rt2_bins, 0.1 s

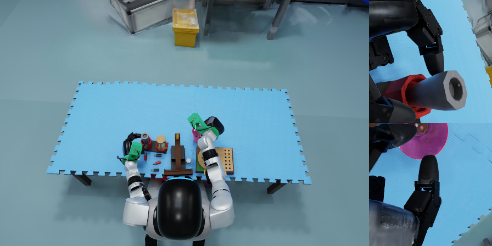R 441 -101 128, 22 45 -86, 91 -41 2, 25, tips 6 70 125, 3 104 119, -42 46 51. L 389 187 78, 59 -76 -27, -81 -56 -20, 46, tips -7 -60 130, -9 -114 125, -46 -48 60. Camera -132 -2 1105, 52 -1 -85, 1 -100 2

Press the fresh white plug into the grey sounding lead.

0 128 128 128 128 128 128 170 128 128 128 128 128 128 128 128 128 124 132 131 130 127 126 116 128 128 128 128 128 128 128 128 128
